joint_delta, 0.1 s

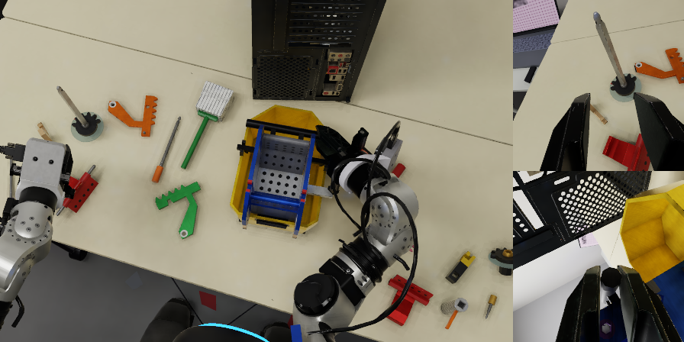R joints -70 5 -69 31 93 61 -73, 423 -26 161, 60 71 -37, -48 -5 -88, 13. L joints 24 74 39 -28 -76 44 23, 276 357 171, 83 34 -44, 19 -92 -34, 33. Camera 81 -28 942, 31 10 -95, 30 -96 0

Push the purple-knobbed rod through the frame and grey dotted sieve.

R500500500500500500500487 L557450552532502517430501
